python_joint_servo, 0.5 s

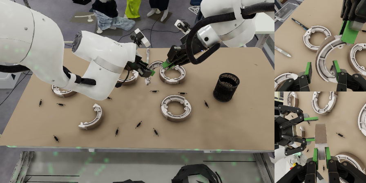R joints 90 -2 -72 -127 55 125 -33, 488 -105 157, -5 71 -70, 33 -65 -69, 14. L joints -27 10 -16 -124 -87 169 100, 509 -34 120, 36 -65 -67, -87 -49 1, 46. Camera -124 -6 705, 66 2 -75, 1 -100 -2
right.servo_j([1.563, -0.043, -1.252, -2.222, 0.962, 2.187, -0.577])
right.gripper.move(0.014)
left.servo_j([-0.475, 0.167, -0.288, -2.156, -1.514, 2.958, 1.746])
left.gripper.move(0.046)

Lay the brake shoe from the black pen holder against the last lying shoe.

right.gripper.move(0.000)
left.servo_j([-0.478, 0.202, -0.291, -2.124, -1.532, 2.971, 1.769])
